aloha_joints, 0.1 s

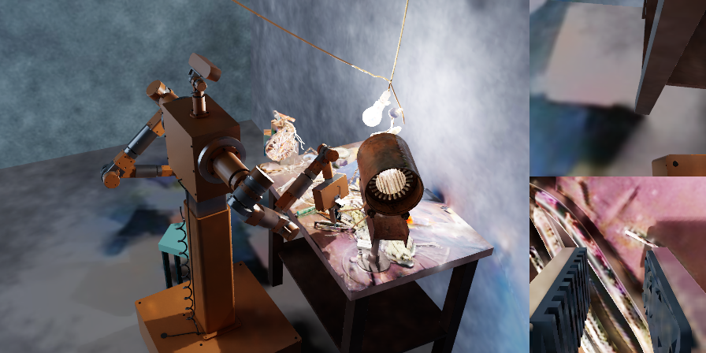R joints 132 -111 -92 -86 -38 124 65, 453 -211 65, 8 -28 -96, -96 -29 0, 21. L joints -38 -91 102 -129 23 30 -17, 264 389 -83, 76 0 -65, 0 -100 0, 88. Torso joints 98. Base. Camera -620 -1558 1426, 40 72 -56, 87 -49 0
[-0.668, -1.585, 1.775, -2.253, 0.402, 0.523, -0.298, 1.00, 2.305, -1.931, -1.612, -1.508, -0.660, 2.165, 1.137, 0.24, 0.098, 0.000, 0.000, 0.000]

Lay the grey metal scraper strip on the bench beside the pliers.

[-0.668, -1.585, 1.775, -2.253, 0.402, 0.523, -0.298, 1.00, 2.389, -1.980, -1.585, -1.336, -0.693, 2.111, 1.273, 0.31, 0.098, 0.000, 0.000, 0.000]
